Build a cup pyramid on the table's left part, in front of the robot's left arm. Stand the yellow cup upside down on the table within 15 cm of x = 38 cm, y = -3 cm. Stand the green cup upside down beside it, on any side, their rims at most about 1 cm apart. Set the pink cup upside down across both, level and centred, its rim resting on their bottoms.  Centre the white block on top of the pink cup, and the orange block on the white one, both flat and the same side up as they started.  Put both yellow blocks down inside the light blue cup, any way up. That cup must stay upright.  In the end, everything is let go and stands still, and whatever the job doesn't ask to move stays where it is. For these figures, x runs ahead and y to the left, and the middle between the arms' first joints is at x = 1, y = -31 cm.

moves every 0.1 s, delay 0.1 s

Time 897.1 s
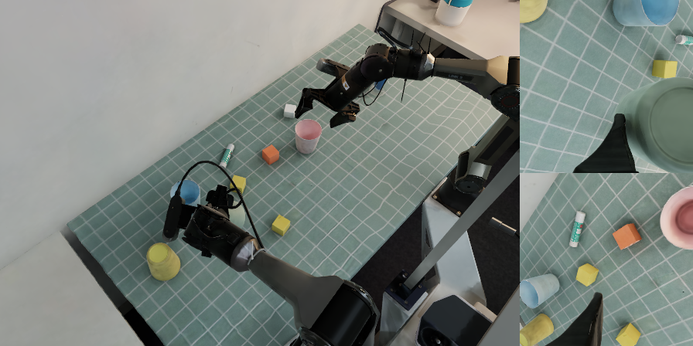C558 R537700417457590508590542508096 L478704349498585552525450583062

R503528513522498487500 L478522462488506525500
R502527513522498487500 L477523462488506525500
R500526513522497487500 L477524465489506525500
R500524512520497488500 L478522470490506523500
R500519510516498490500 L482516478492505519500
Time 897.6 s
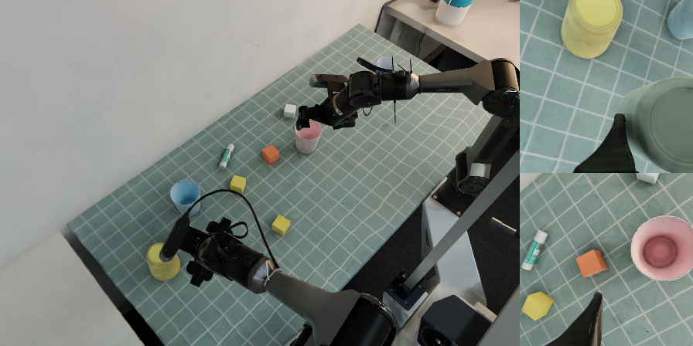C558 R539710420473591532596521521096 L472714334477589539545474585062

R501516509513499492500 L484513483494504516500
R500514508512499493500 L485511487495504514500
R500513508510499493500 L486510489496503513500
R499511507509499494500 L488508491496503511500
R500510506508499495500 L489506493497502509500
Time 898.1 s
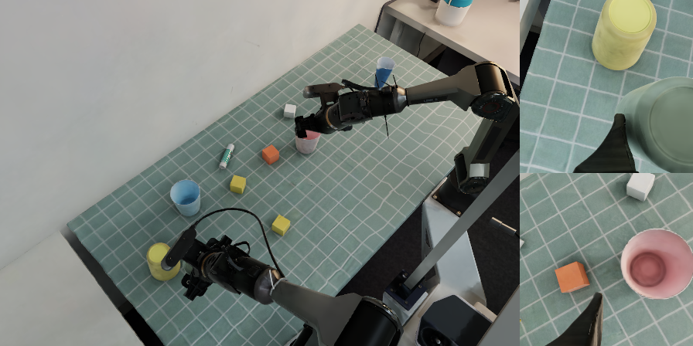C558 R539715422481587545596508526096 L467720329464587534554490584062

R500508505506499496500 L492504495498501507500
R500508504506499496500 L492505496498501506500
R499508504506499496500 L493507496498501506500
R499508505506499496500 L492508496498501507500
R499508505506499496500 L493508497498501506500
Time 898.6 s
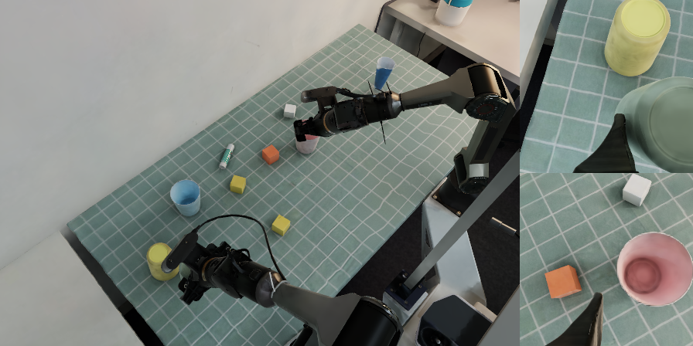C558 R539717423484585550596502527096 L465722326458585532556497583062

R500506504505500497500 L495505499499501504500
R500505503504500497500 L497503500
R500504503503500498500 L498502500
R499503502 L498502500
R499503502 L498502500
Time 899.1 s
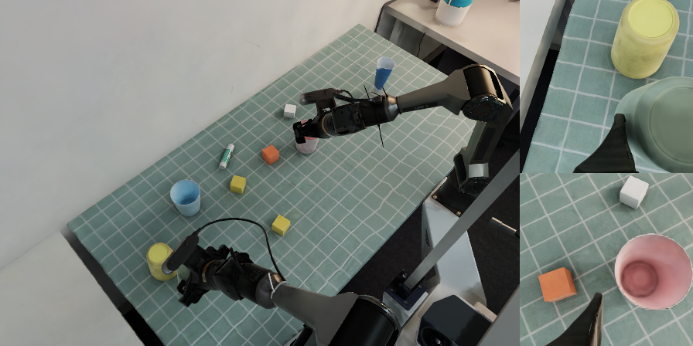C558 R539718423486584553596499527096 L464724326455584531556500583062

R499503502 L498502500
R499503503 L498502500
R499503503 L498502500
R499503503 L498501500
R499503503
R499503503
R499502502
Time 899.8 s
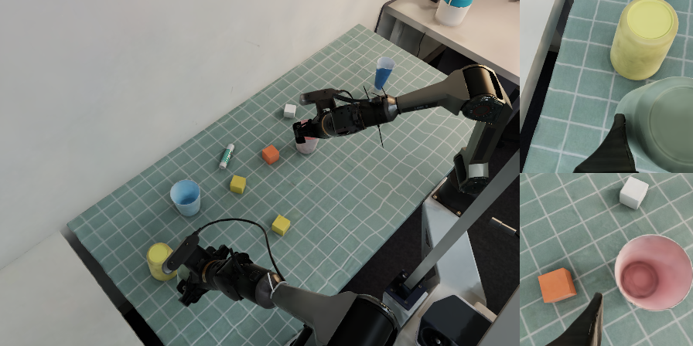C558 R539718424486583553596499528096 L464724326455583532557500582062

hold
hold
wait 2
R498504503 L499504501
R497508506 L497507501
R494518514 L494514502499500500500
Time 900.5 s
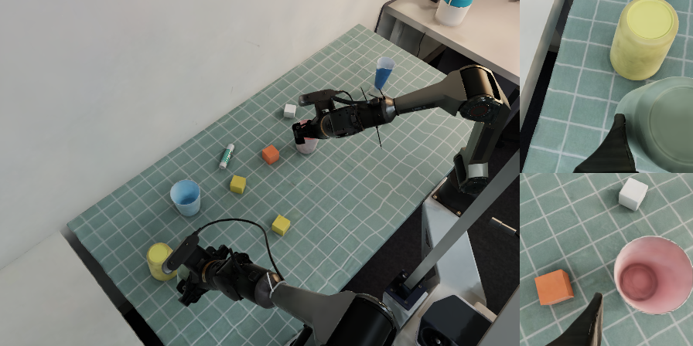C558 R539719424487583555596497528096 L464725326455583532557500582062

R491525520 L490519503
R491528522 L490521503
R492527520 L491521502499499500500
R494519514 L494515501
R496513510 L496511500
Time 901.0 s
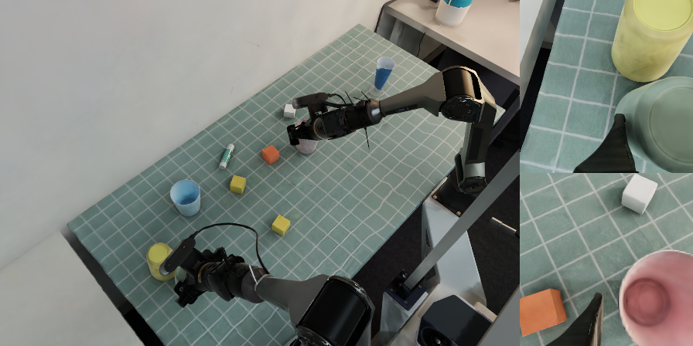C558 R537729431487583555596496528096 L461733327455584530557501582062

R498507506 L498506500
R498503503 L499503500
R499502502499500501494 L500502499500500500525
R499501502499500501494 L501503498499500500525
R499501502499500501488 L501502498499500500515
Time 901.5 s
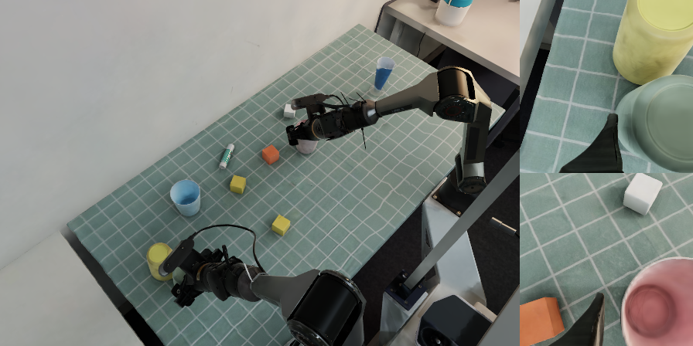C558 R536732433487583555596497528092 L460734328455584531557501582078

R499501501499500501488 L501501498
R499501501499500501488
R499500501499500501488
R499500501499500501488
R499501501499500501488
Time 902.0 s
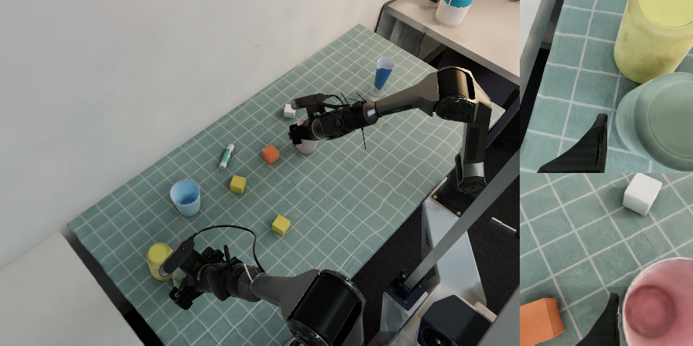C558 R536732433487583555596497528074 L460735328455584530557502582086

R499501501499500501494
R499500501499500501494
R499495501499500501494 L502495498
R499490501499500501504 L504489497
R499479501496500503500 L510475494500500499500
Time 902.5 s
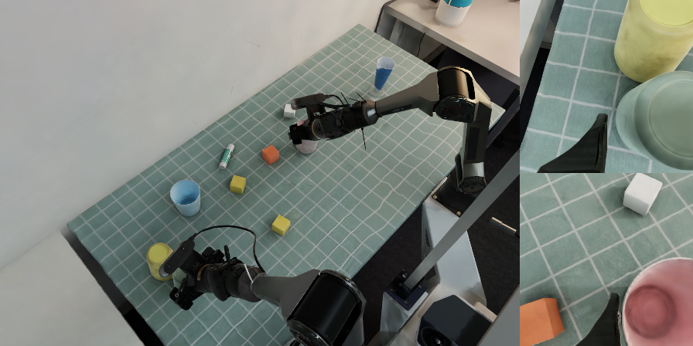C558 R536732433487583555596496528073 L460734327455584530557502582086

R499468500494501505500 L514464491501499497500
R496461499489502509500 L518457495504498493500
R495461497486503512500 L519454500507497490500
R493465494482503514500 L520457509510495485500
R491468492481503515500 L521460516512493481500
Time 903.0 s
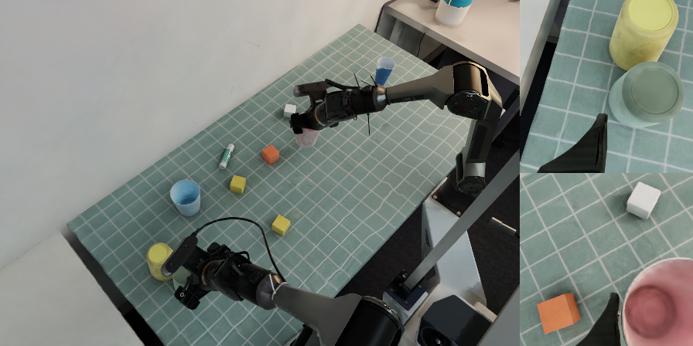C558 R536722432482588545596506526073 L466721325460586532554494584086

R488469490481503516500 L522464523512493479500
R486469488480503516500 L522466528513493479500
R484470486480503516500 L522468531513492479500
R482470485481503517500 L522472534513492478500
R482470484481503517500 L523474536513492477500
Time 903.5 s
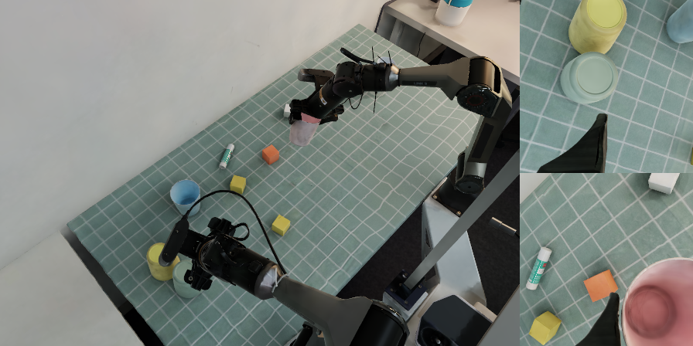C558 R532714428470592524595526517073 L473709333477588541541470586086

R481470484481503517500 L523475537513493477500
R481470484481503517500 L522475539514493477500
R480470484481503518500 L522476540514493478500
R480470483481503518500 L522476540514493478500
R480469484482503518500 L522475540514493478500
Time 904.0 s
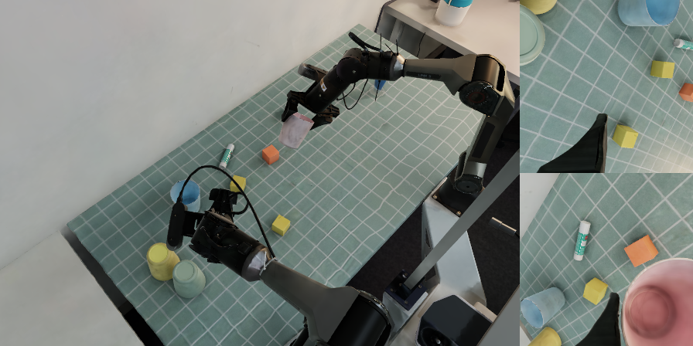C558 R526707421454589499589546500073 L481699348499583556514445582086

R479468485482504519500 L522475540514494478500
R478467486482504519500 L522475540514494478500
R478468486482505519500 L521475540514494477500
R479469486482505518500 L521474541514494477500
R481471487482505518500 L521474541514494478500
